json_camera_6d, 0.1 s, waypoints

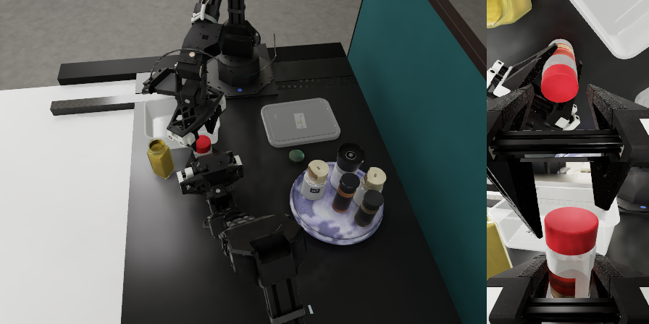R -102 -23 958, -32 -70 64, 95 -27 19, 39. L -99 -56 900, 0 58 82, 55 -68 48, 58. Camera 815, 0 -59 -81
{"right": {"position": [-0.102, -0.023, 0.958], "rotation": [-0.041, -0.664, -0.747, 0.945, -0.268, 0.186], "gripper": 0.039}, "left": {"position": [-0.099, -0.056, 0.900], "rotation": [-0.835, -0.449, 0.319, 0.551, -0.681, 0.483], "gripper": 0.058}}

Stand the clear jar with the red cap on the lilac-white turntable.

{"right": {"position": [-0.102, -0.022, 0.960], "rotation": [-0.047, -0.665, -0.746, 0.944, -0.274, 0.185], "gripper": 0.029}, "left": {"position": [-0.100, -0.064, 0.889], "rotation": [-0.838, -0.446, 0.315, 0.546, -0.675, 0.496], "gripper": 0.059}}
